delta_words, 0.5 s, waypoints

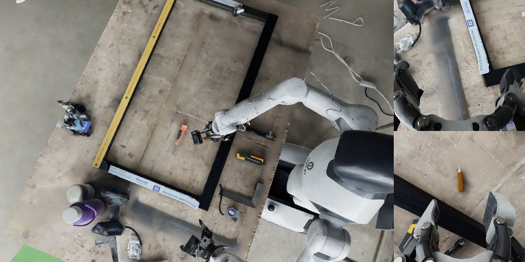R 71 1349 230, -25 96 -8, -29 0 96, 69. L -23 1193 -228, -69 57 45, 56 2 83, 120. Camera 1451, 0 98 18, 100 0 0

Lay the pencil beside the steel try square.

R right 1 down 90 near 1 ccw 2 close 1 L right 0
